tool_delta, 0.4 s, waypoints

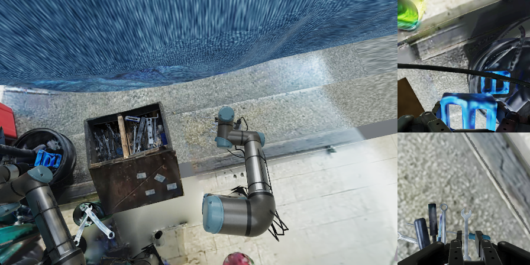R 147 1248 313, 7 100 -3, -34 0 -94, 24. L -783 1063 85, 3 97 22, -99 0 14, 82. Camera 1347, -1 97 24, 100 1 0

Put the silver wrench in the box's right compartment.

R500499500500500499501 L517556545499500498460
